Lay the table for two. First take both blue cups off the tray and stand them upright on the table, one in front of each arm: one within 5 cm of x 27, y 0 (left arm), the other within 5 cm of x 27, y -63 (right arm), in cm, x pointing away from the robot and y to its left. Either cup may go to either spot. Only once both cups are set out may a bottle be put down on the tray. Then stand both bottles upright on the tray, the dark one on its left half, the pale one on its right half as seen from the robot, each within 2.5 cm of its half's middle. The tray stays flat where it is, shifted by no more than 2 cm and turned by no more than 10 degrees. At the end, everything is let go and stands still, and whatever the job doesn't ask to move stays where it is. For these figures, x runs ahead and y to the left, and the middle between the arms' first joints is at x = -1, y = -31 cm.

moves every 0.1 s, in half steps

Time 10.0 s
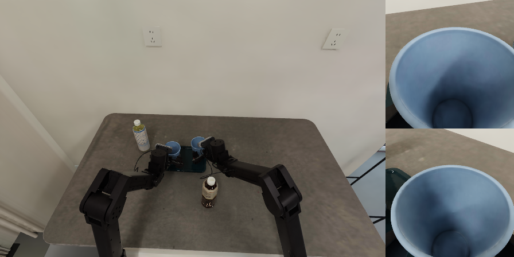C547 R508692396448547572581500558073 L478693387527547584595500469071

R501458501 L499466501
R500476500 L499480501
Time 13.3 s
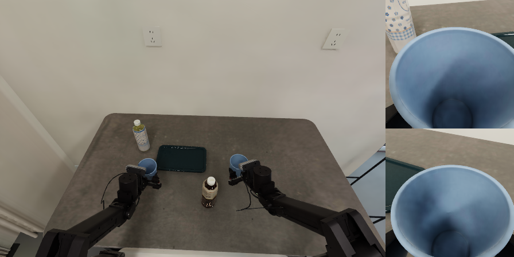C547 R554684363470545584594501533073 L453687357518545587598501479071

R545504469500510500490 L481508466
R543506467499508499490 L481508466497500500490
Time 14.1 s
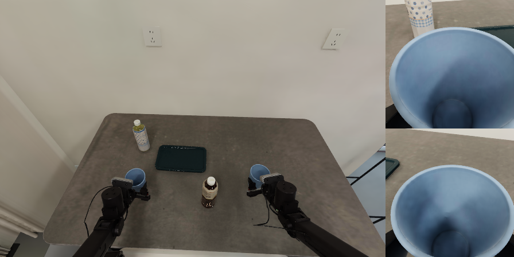C547 R574684349482544588598501520073 L443686344515544589599501483071

R541508464497506497490 L488512470
R539510463496506498490 L491516476496502498490
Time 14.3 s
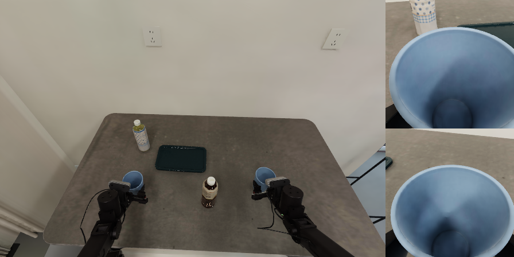C547 R577684346484544588598501518073 L442687342515545588599501483071

R549510456497508500490 L489516477
R558512448496510498490 L488516476
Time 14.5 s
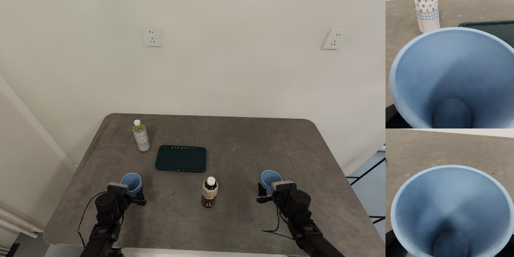C547 R584684341487543589599501513073 L440688340514544588599500484071

R535512464496504498490 L496512482
R532516467496504498490 L500518486
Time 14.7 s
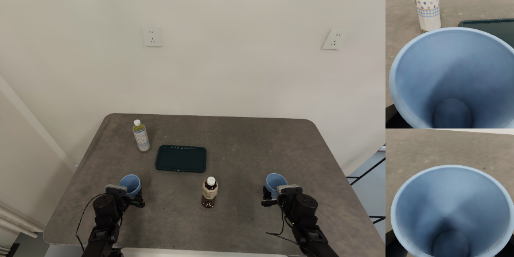C547 R587684339489544589599501511073 L439689339515545588599500484071

R535518464499504499490 L499524487499502501490
R538520464499506499490 L497524489
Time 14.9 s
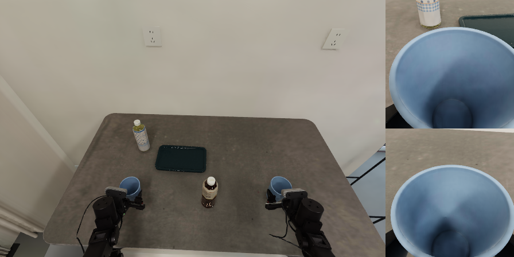C547 R592685335492544590600501508073 L438691337514546588599500484071

R523526472 L499518493
R513528482 L502516496
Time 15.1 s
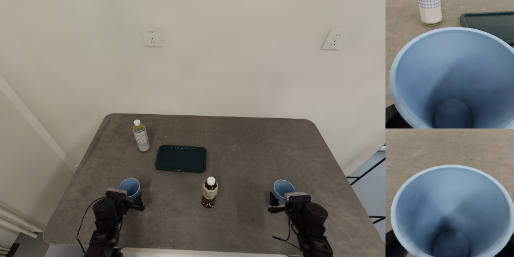C547 R594688333493545589600502507073 L438693337514546588599500484071

R507524487499500499490 L503514497
R506514495 L504508499
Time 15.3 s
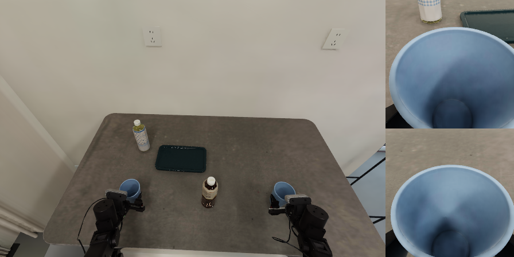C547 R595689332493545589600502507073 L438694336514546588599500484071

R504514496 L504508499
R502516496 L504510499
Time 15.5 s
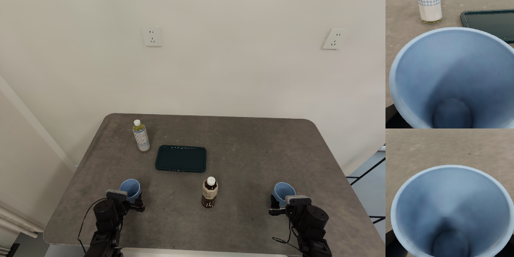C547 R595691332494545589600502506073 L438695337514545588599501484071

R499518496 L503512497
R499514499 L504506499
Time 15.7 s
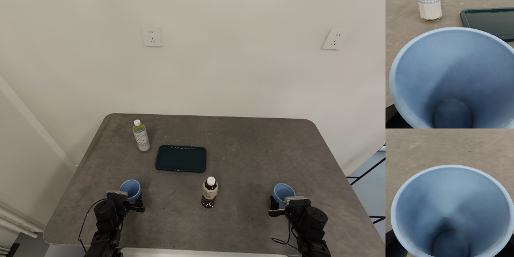C547 R595692332494545589600502506073 L438696336514545588599501484071

R500512500 L504506499
R499512499 L504508499
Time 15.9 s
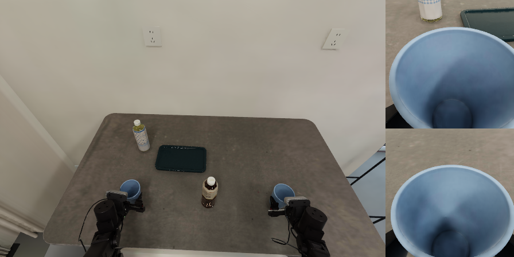C547 R595693332494545589600502506073 L438696337514545588599501484071

R499510499500498497516 L504508496500502500519
R499506499500498497516 L504504499500502500519
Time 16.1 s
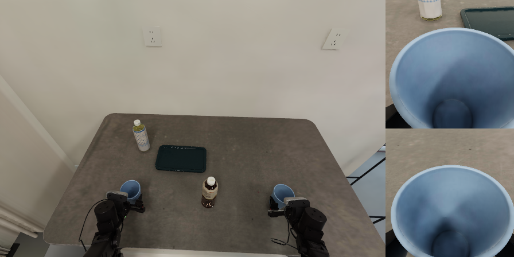C547 R596694332494544589600501506079 L438697337514545588599501484079

R499502499500498500514 L504502499500502500516
R497506497 L503504497
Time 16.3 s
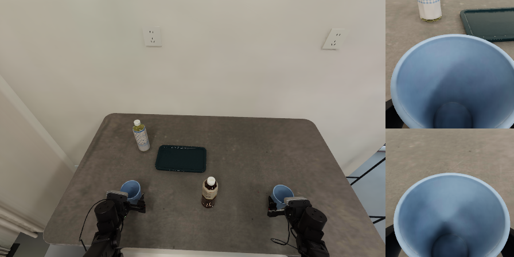C547 R596693332493544590600501507087 L438696337514545588599501484088

R496506496 L503504497
R499506496 L503506497
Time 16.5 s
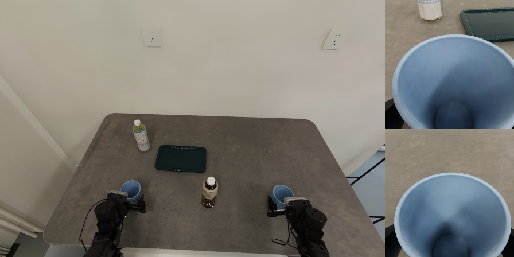C547 R595693332493544590600501507087 L438696337514545588599501484088

R499506496 L503504497
R499506496 L503504497
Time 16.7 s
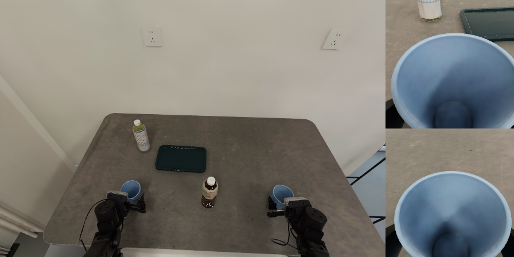C547 R595694332493544589600501507087 L438697337514545588599501484088

R499504499 L503502497
L503504497
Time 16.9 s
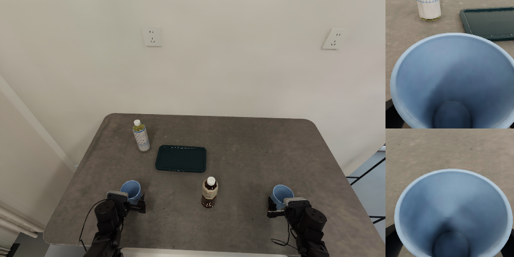C547 R595694331493545589600501507087 L438697336514545588599501483088

hold
hold
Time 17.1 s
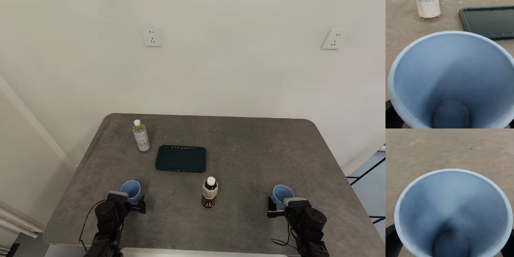C547 R595694331493545589600501507087 L438697336515545588599501483088

hold
hold
R500490489 L496490487
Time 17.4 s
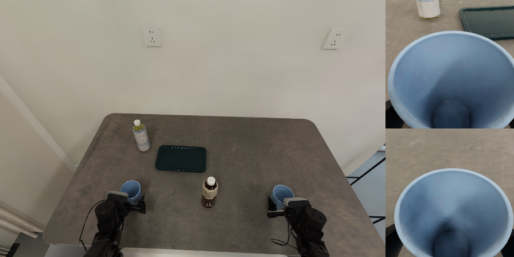C547 R595694331493544589600501507087 L438696336515545588599501483088

R502482476 L494480473
R501472452 L491464453
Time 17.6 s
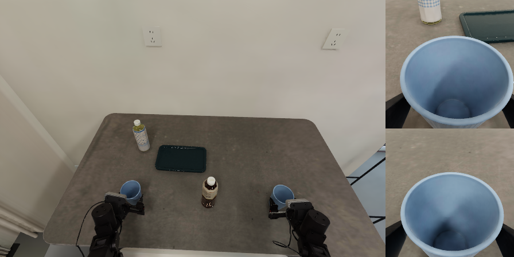C547 R596692330493543590600501507087 L438694334514543589599501483088

R500464434497496500500 L490452440494500497500
R489460425496490501500 L494444450492502497500
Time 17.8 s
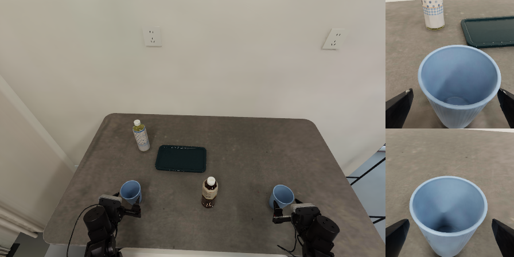C547 R597686323494541591600499507087 L436687329514543589599502484088

R480460423494486503500 L498446463492502497500
R463464441496482504500 L500448494
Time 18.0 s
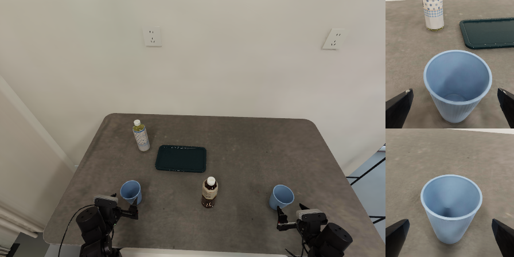C547 R595681317491542590599499511087 L436682327515544588599501483088

R452468458498478504500 L504454516
R441474476500478503500 L503462544
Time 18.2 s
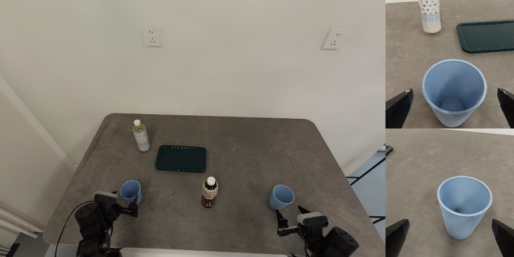C547 R591678313484542589598500518087 L437679329516546587598500481088

R434476488503478503500 L498464565500498500500
R445480494503486503500 L495468565
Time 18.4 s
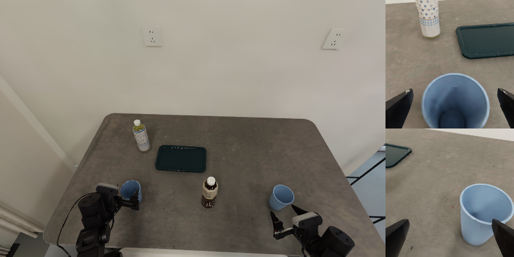C547 R585676313477541588597499525087 L437677333517547586598500481088

R449484501503490503500 L494470569
R445486508504490504500 L494474575
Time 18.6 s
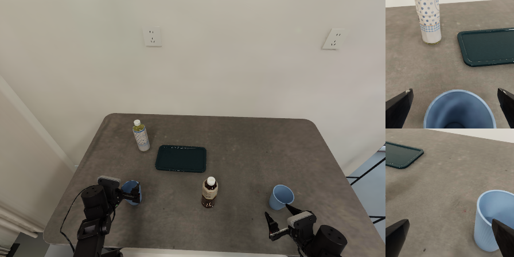C547 R577675312469540586594499534087 L437675340517547586598500481088

R442484511507492504500 L494476580
R469490510504500504500 L493478556
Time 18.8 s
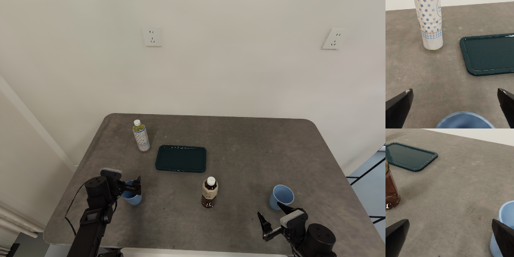C547 R571674313464539585592500539087 L437674347517547586598500481088

R470490512507502504500 L490482556
R452494513508494506500 L488484566
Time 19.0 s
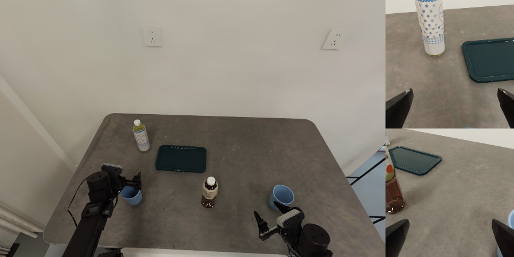C547 R566673313461537584591500542087 L436673352517547587598500481088

R439494514511490506500 L488484580
R466492513508498506500 L491484555
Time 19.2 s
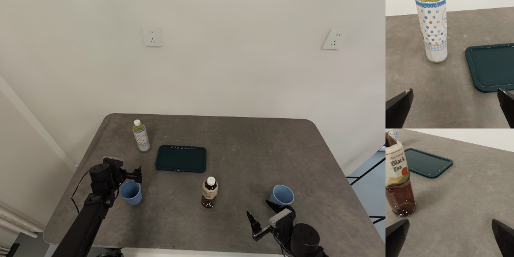C547 R561674314457535583589499546087 L436673357517548586598500481088

R463492513510498507500 L490486556
R449494513510494507500 L487488568
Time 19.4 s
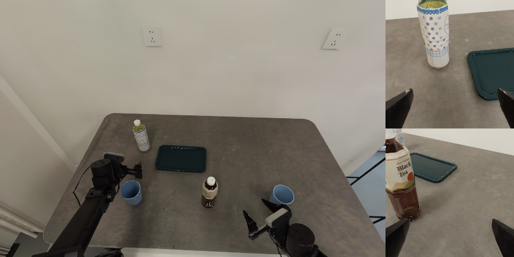C547 R556674315454532583587500549087 L435672364517547587598500481088

R435496512513490507500 L485490580
R460490513511496509500 L490490553
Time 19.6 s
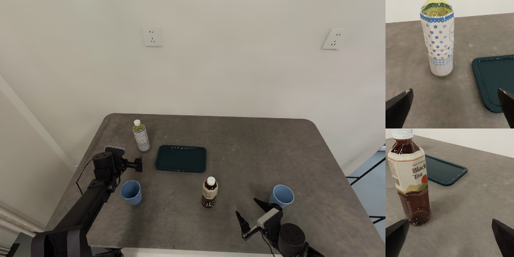C547 R550674315450529581585499553087 L434672370516547587598500481088

R460488513511496509500 L490490553
R449490513511492509500 L490490565
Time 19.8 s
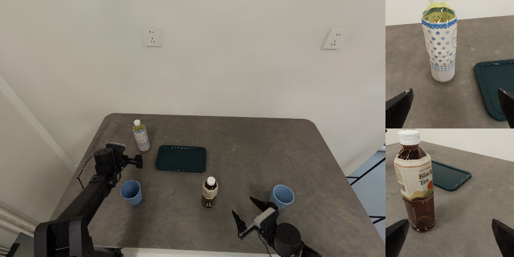C547 R546674316448527581584499555087 L434672375516547587598500481088

R442492511511490509500 L488492572
R459486509510494510500 L491494552
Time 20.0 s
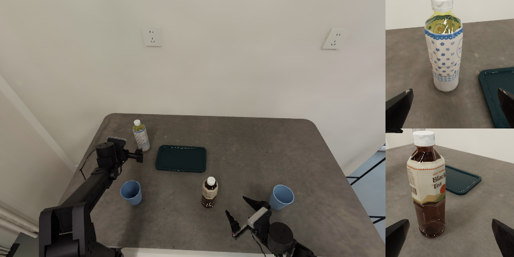C547 R540675317444524579581500558087 L433671381516547587598500481088

R467486509510496510500 L492494544
R471492508507496507500 L492494541
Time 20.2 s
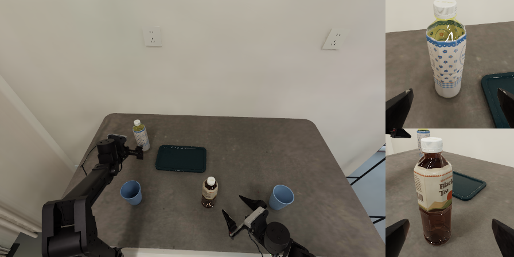C547 R537674317442521578580500560087 L432671385516546587598501481088

R474494508507496504500 L492496538
R479492506507496504500 L493498531
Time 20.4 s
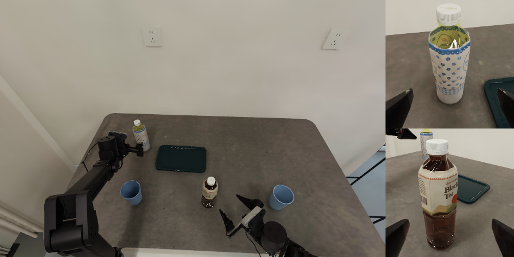C547 R535674318440519578579500561087 L432671388516546587598501481088

R482494504505496506500 L495500524
R486494502504498504500 L495502518
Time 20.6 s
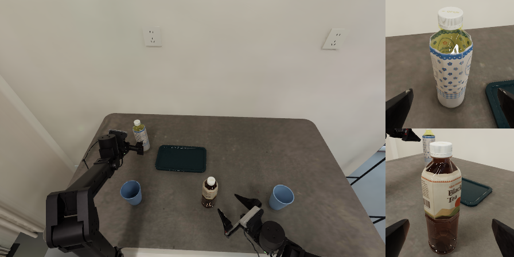C547 R533674318439518577579500562087 L432671390516546587598501481088

R489494503 L494500517
R489496503503498503500 L494500517
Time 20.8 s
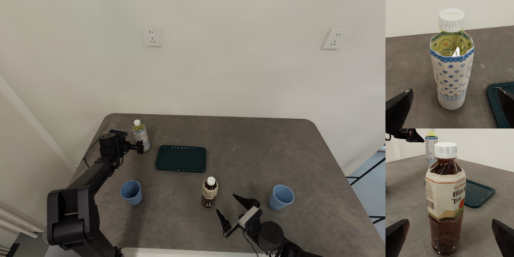C547 R532674318438517577578500563087 L432671391516546587598501481088

R487496504 L494500520
R487494504 L495502518
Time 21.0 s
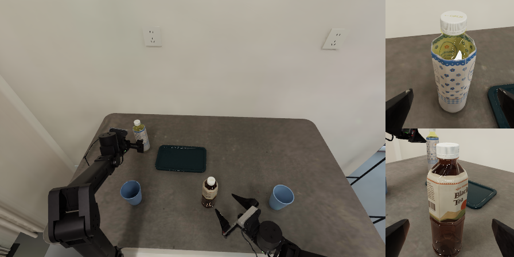C547 R531674318438517576577500563087 L432671393516546587598501481088

R493494504 L495500513
R498494504 L496500507
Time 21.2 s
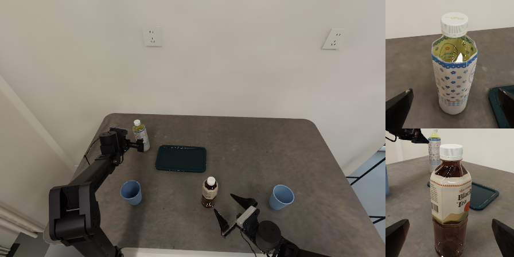C547 R530674318437516576577500564087 L432670394516546587598501481088

R501496501 L496500504
L496502504
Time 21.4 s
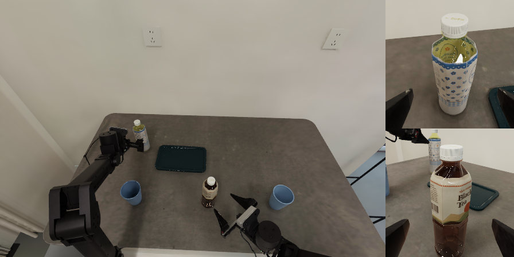C547 R530674318437516576577500564087 L431670394516546587598501481088

L496502504
R503498503
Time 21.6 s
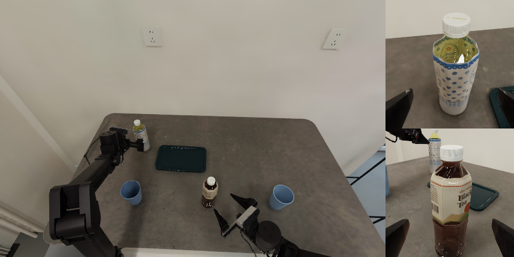C547 R530673318437516576577500564087 L431671394516546587598500482088

hold
hold
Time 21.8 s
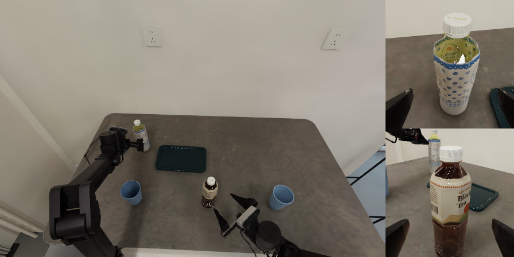C547 R530673318437516576577500563087 L431671394515546587598500482088

hold
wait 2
R490504512 L504506513
